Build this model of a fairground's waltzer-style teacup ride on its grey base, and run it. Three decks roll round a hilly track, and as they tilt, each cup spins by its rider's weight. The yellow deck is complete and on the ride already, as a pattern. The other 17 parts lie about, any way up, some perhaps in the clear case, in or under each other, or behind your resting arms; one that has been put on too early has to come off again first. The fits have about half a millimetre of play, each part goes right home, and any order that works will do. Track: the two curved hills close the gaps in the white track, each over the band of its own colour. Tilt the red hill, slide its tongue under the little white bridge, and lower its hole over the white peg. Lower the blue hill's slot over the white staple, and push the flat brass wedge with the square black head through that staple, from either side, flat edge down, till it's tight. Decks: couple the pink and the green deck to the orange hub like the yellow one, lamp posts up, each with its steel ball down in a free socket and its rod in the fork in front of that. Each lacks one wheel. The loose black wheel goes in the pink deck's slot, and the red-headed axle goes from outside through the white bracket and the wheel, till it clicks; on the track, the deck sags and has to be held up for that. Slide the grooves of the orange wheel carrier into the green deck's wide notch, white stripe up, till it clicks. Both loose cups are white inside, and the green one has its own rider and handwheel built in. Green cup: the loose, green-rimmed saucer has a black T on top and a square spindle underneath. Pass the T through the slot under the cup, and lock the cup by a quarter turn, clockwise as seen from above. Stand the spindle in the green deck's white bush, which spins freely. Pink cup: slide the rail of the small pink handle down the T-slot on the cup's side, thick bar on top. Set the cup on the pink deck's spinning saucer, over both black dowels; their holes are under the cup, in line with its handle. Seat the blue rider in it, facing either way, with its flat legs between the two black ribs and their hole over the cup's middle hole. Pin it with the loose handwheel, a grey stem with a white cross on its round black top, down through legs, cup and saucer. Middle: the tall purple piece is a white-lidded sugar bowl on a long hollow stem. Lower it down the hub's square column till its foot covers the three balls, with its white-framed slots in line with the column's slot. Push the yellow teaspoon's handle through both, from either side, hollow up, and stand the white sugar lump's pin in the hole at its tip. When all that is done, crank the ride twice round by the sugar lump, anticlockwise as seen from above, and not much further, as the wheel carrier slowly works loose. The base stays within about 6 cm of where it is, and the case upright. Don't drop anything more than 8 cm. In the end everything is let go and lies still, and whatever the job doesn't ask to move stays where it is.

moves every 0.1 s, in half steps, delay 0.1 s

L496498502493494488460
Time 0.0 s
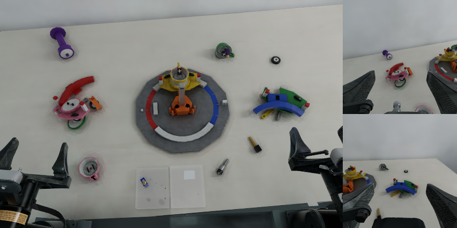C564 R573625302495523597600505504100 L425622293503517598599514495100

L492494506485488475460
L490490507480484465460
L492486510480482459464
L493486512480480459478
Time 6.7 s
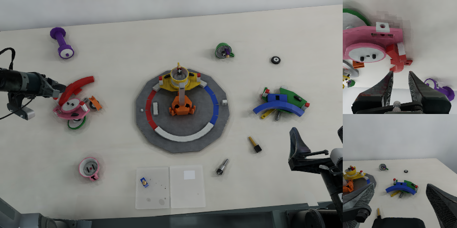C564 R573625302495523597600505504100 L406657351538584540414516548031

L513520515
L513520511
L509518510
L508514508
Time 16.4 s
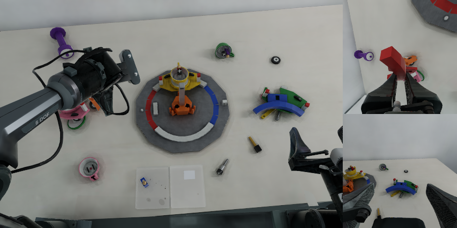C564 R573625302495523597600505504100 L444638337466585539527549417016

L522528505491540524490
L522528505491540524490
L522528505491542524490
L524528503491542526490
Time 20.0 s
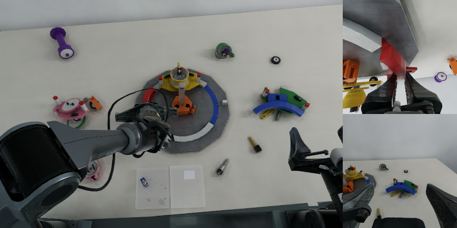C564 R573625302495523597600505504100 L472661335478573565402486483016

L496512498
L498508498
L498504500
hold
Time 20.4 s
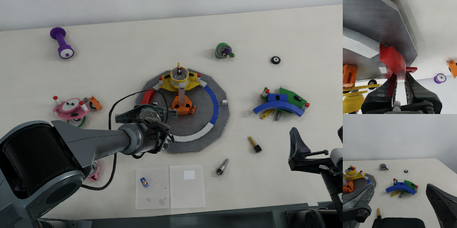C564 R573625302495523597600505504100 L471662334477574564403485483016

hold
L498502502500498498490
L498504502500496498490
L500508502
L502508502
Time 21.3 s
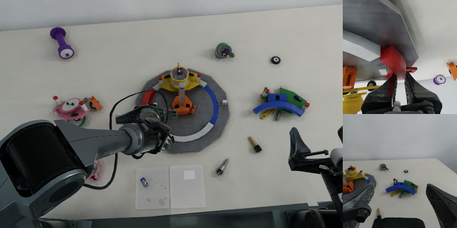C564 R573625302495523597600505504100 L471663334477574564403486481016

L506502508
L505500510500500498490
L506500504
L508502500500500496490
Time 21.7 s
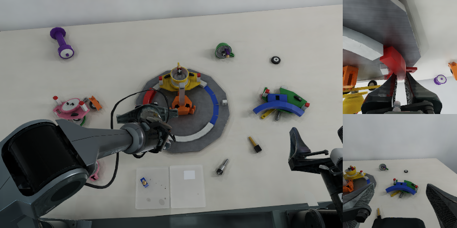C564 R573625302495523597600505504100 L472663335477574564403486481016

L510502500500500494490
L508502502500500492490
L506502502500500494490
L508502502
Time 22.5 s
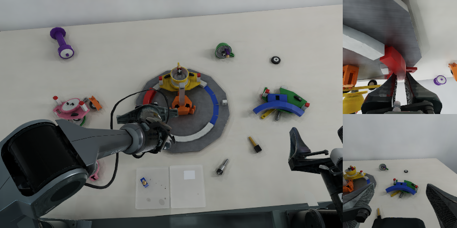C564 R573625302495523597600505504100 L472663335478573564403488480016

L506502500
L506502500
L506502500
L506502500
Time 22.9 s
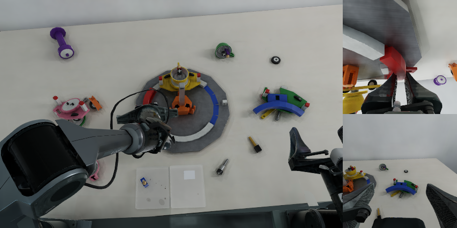C564 R573625302495523597600505504100 L472663335478573564403488480016

L506502500
L506502500
L506502500
L506502500
L498496498498502502490
L490490496498502508490
L490490496498502508490
L490490496500500506490
L490490496
L490492498
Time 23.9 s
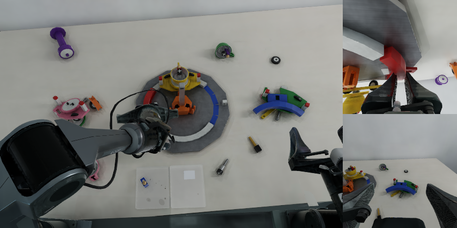C564 R573625302495523597600505504100 L472663335479574564402487482016

L488494497
L490494498
L490496498
L492498498
L492500498
L492502498
L494502498
L496502498
L496502500
L496502502
L496502506
L498502506500498502490
L498502502
L502502498500498500490
L504504500500498498490
L502504502500498496490
L502504502
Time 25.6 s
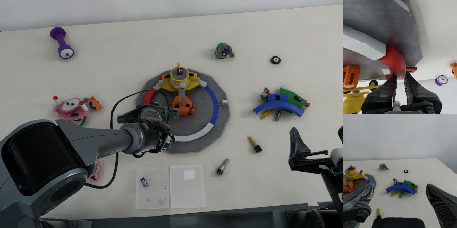C564 R573625302495523597600505504100 L472663335479574564402488482016

L502504500
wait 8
L504502502500498494490
L506502502500498490490
L506504502501498486490
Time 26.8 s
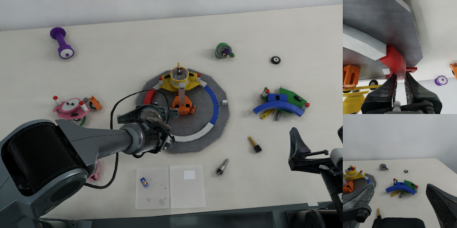C564 R573625302495523597600505504100 L472663335479574564402489481016

L504504502501500482490
L504506502501500482490
L502508502501498484490
L502508502499498486490
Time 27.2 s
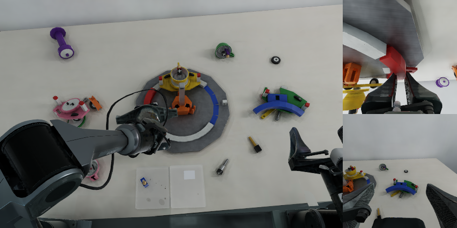C564 R573625302495523597600505504100 L472663335484573566402494482016

L504508502499496488490
L504508502497496490490
L504508502497496490490
L504508502496496492490
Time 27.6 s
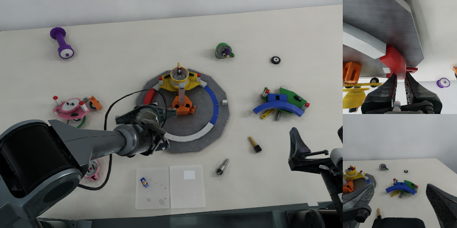C564 R573625302495523597600505504100 L472663335485573566402496483016

L504508502496496492490
L504508502496496492490
L504508502496496492490
L504508502496496492490
L504508502496496492490
L504508502496496492490
L504508502496496492490
L504508502496496492490
L502510502497496490490
L500512502497496490490
L502512502497496490490
L504512502497496490490
L506512500497494490490
L506514498497494490490
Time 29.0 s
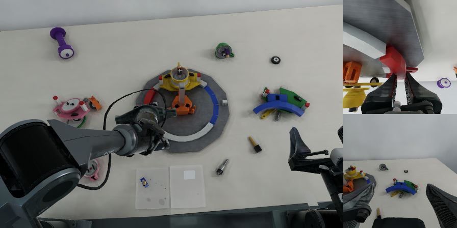C564 R573625302495523597600505504100 L472663335486573567401496483016

L506512498497494490490
L506512496497494490490
L502512496497494490490
L500512498497494490490
L500512500497494490490
L500512502496494492490
L502512500496494492490
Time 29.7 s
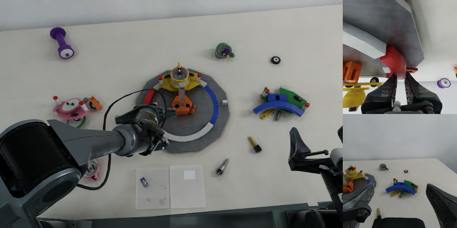C564 R573625302495523597600505504100 L472663335486573567401497483016

L504512498496496492490
L504512498496496492490
L504512498496494492490
L504512498496494492490
L504512498496496492490
L504512498496496492490
L504512498496494492490
L504512498496494492490
L504512498496496492490
L504512498496496492490
L504512498496494492490
L504512498494494492490
L504512498496496492490
L504512498496496492490
L500512500496494492490
L498512502497494490490
L500514502497494490490
L504514502497496490490
L506514500496494492490
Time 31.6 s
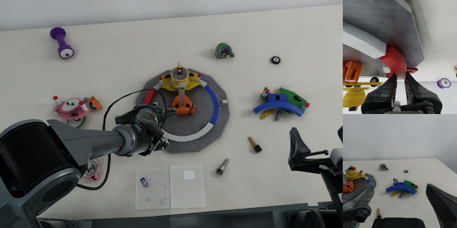C564 R573625302495523597600505504100 L472663335487573567401497483016

L506516498494494492490
L506514496494494492490
L504514496496494492490
L502514496496496492490
L498512498496494492490
L498512500494494492490
L498512502494494492490
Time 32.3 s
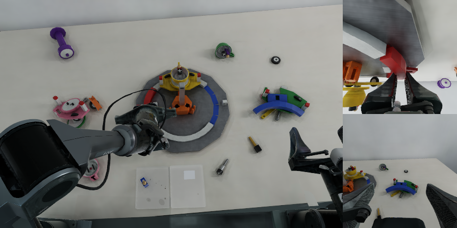C564 R573625302495523597600505504100 L472663335487573567401497484016

L502514500494494492490
L504514498496494492490
L504514498496494492490
L504514498494494492490
L504514498494494492490
L504514498496494492490
L504514498496496492490
L504514498496494492490
L504514498494494492490
L504514498494494492490
L504514498496494492490
L504514498496496492490
L504514498496494492490
L504514498494494492490
L504514498494494492490
L500514500496494492490
L496514504497494490490
L500516504497494490490
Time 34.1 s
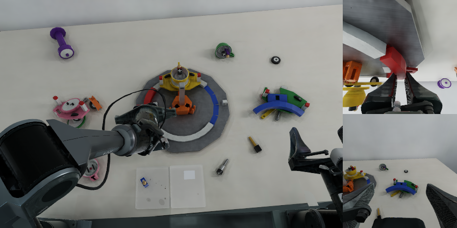C564 R573625302495523597600505504100 L472663335487573567401497484016

L504516502497494490490
L504516500497494490490
L506518498497494490490
L506516494494492492490
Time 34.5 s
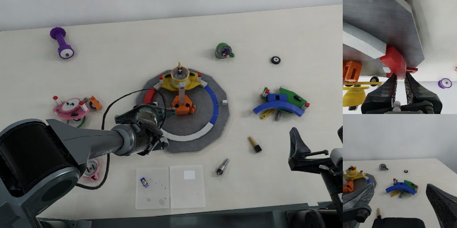C564 R573625302495523597600505504100 L472663336488573568401498484016

L504516492494492492490
L500516494494494492490
L498514496496494492490
L498514498496492492490
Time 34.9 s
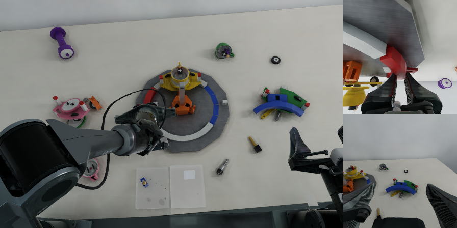C564 R573625302495523597600505504100 L472663336488573568401498484016

L496514500494492492490
L500516498494492492490
L502516496494494492490
L504516498494494492490
L502516498494494492490
L502516496494494492490
L504516496494494492490
L502516498494494492490
L502516496494494492490
L504516498494494492490
L502516496494494492490
L502516496494494492490
L502516498494494492490
L502516496494494492490
L502516496494494492490
L502516496494494492490
L502506498498494494490
L500498500500496496490
L502500500498494492490
L506502500497492490490
L506502500497492490490
L506500500497494490490
L506500500497494490490
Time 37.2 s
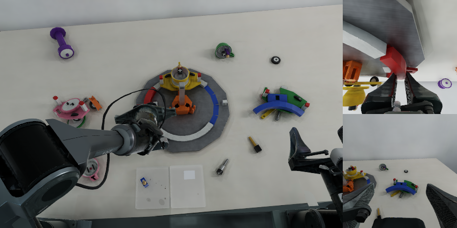C564 R573625302495523597600505504100 L472663336488573567401498484016

L506502500498494490490
L506502500498494490490
L506500500498494490490
L506500500498494490490
L506502500498494492490
L506502500498494492490
L506500500498494492490
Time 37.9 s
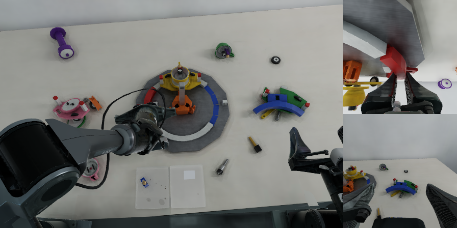C564 R573625302495523597600505504100 L472663336488573567401498484016

L506500500498494492490
L506500500498494492490
L506502500498494492490
L506500500500496492490
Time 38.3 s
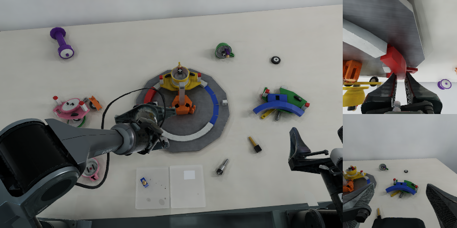C564 R573625302495523597600505504100 L472663336488573567401499483017

L506500500500496492490
L502500500500496500490
L500500498500498506490
L500500498500498510490
L500500500499498512490
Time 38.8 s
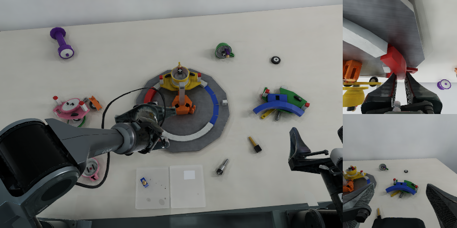C564 R573625302495523597600505504100 L472663336487574566402498482017

L496498500501498514490
L496498500501498518490
L496500502501502516490
L496500502501504516490
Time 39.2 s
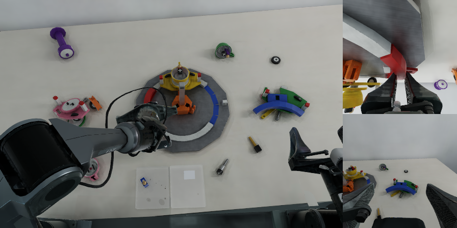C564 R573625302495523597600505504100 L472664335483574565403497478017

L494500502501506516490
L494498502501508516490
L496500502501508514490
L496500502499508514490
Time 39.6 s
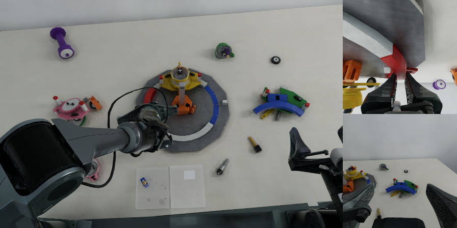C564 R573625302495523597600505504100 L473664335482574564403497476017

L496500502499508512490
L496500502500506508490
L494500500500504506490
L494500500
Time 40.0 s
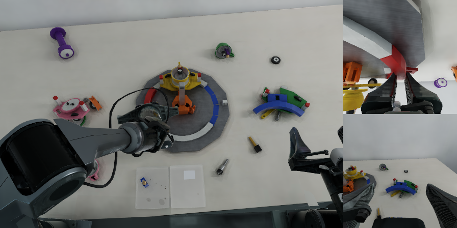C564 R573625302495523597600505504100 L473663336481574565402494479016

L494500500
L494500500
L494500500
L498500500500500500490
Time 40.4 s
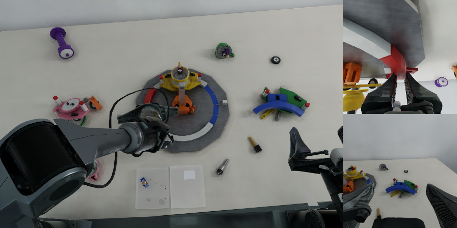C564 R573625302495523597600505504100 L473663336481574565402492480016

L500502502500502496490
L504502500
L508502498
L508502498500500494490
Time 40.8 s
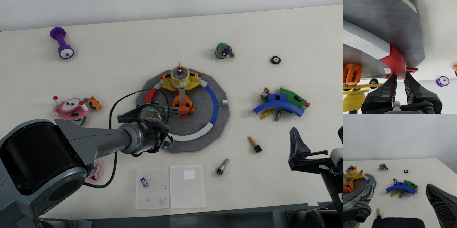C564 R573625302495523597600505504100 L473663336482573565402492482016

L510502498498500494490
L508502500498498492490
L508502500500498490490
L508502500500498490490
L508502500498498490490
L508502500498498492490
L508500500498498492490
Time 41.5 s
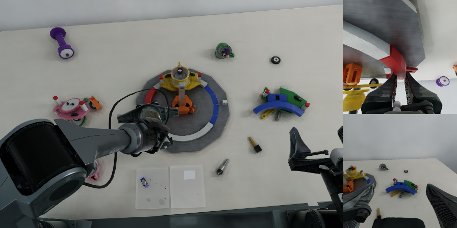C564 R573625302495523597600505504100 L473664336482573566402492482016

L506500500498498492490
L506500500498498492490
L506500500498498494490
L506500500
L506500500
L506500500
L506500500
L506500500
L506500500
L508498500500500500490
L510498498500500504490
L510498498
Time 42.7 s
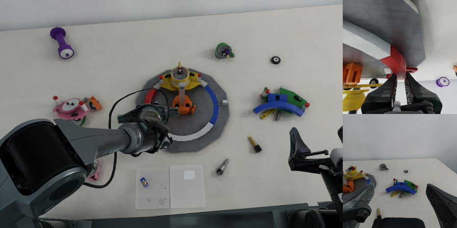C564 R573625302495523597600505504100 L473664336482573565402493481016

L510498500
L508498502502500500490
L506500502502500496490
L506502502502500492490
